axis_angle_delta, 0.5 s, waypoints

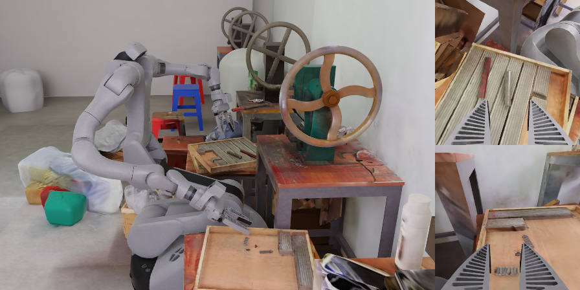R 499 -365 71, 87 -5 -50, -6 -100 0, 56. L 357 491 174, 30 -30 -90, -70 -71 0, 71. Camera 527 -1768 915, -9 93 -34, 99 10 0

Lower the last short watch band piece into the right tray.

right position: 4.6 12.2 14.8; rotation: 0.04 -0.07 1.00 28.0; gripper: 5.8
left position: 0.0 0.0 0.0; gripper: 7.2
